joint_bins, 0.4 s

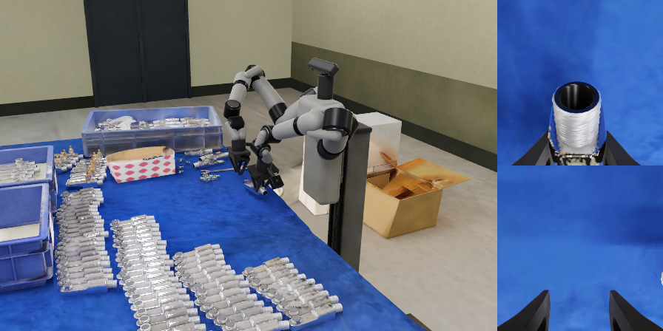R joints 36 136 75 -141 19 -31 -64, 302 -93 65, 0 1 -100, -3 100 1, 35. L joints 42 137 84 -149 -71 -49 12, 275 65 51, 4 -30 -95, 98 20 -2, 28. Camera 910 1703 780, -32 -88 -34, -94 34 0

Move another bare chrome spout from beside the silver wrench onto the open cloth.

137 83 121 138 109 85 101 124 122 112 121 138 141 111 121 44
